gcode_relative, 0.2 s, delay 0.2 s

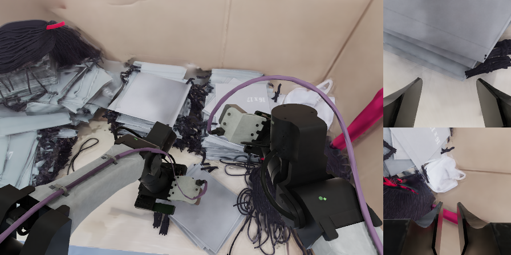R 404 -173 264, 87 1 -49, 48 -28 83, 20. L 306 104 26, -6 -26 -96, -98 17 1, 77. Camera 110 -7 705, 52 5 -85, 9 -100 0

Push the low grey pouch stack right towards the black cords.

T1 G91 G1 X-17.1 Y-16.7 Z20.2 A5.7 B4.3 C-4.0 S20.3
T2 G91 G1 X-0.1 Y-1.1 Z-0.2 A0.0 B0.0 C0.0 S77.7
